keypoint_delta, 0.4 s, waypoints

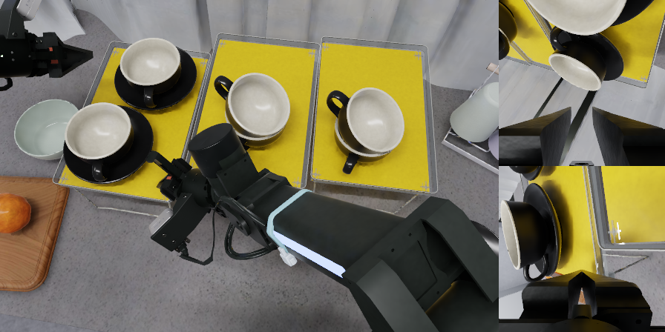R -152 596 254, -74 60 30, 55 80 -24, 0. L -270 480 423, 62 59 53, -79 46 41, 22. Camera 752, -2 90 43, 100 2 0

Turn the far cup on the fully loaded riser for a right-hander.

R501516500507505510508504510 L548528551476483531478511519
